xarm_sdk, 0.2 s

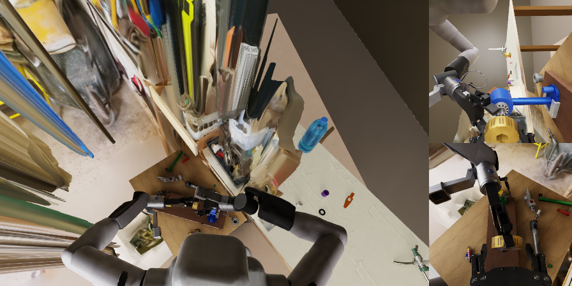R 316 81 117, 16 69 -70, 98 -22 0, 70. L 319 100 99, 4 -100 0, -1 -1 -100, 58. Camera 37 12 1202, 47 2 -88, 5 -100 1
right.set_servo_cartesian([316.4, 81.0, 116.9, -180.0, -45.2, 77.3])
right.set_gripper_position(844)
left.set_servo_cartesian([319.3, 99.6, 99.4, -89.7, -0.5, -177.5])
left.set_gripper_position(702)

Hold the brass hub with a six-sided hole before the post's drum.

right.set_servo_cartesian([317.5, 84.8, 114.0, -180.1, -45.3, 77.4])
right.set_gripper_position(841)
left.set_servo_cartesian([320.5, 100.5, 101.4, -89.5, -0.4, -177.3])
left.set_gripper_position(202)
